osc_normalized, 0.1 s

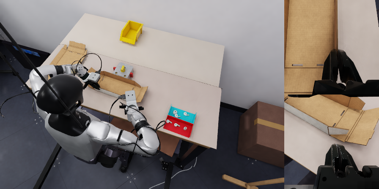R 248 -127 56, 57 37 -74, 53 -85 -2, 0. L 280 95 40, 0 -58 -81, -100 0 0, 3. Camera -145 -360 937, 46 19 -86, 38 -92 0

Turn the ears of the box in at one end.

[0.039, -0.004, -0.063, 0.002, 0.018, -0.044, 1.00, 0.001, -0.003, -0.002, 0.000, 0.000, 0.000, 1.00]
